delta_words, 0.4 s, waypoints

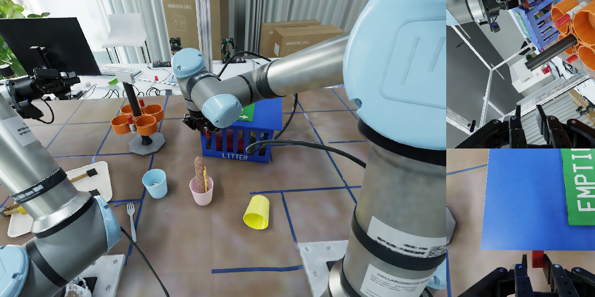R -64 488 604, 6 94 33, 98 0 -18, 26. L -502 324 701, 91 -3 42, -21 84 51, 22. Camera 651, -1 68 73, 100 2 0

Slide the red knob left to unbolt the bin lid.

R left 10 up 1 away 1 tipaway 0 close 1 L right 0 close 1
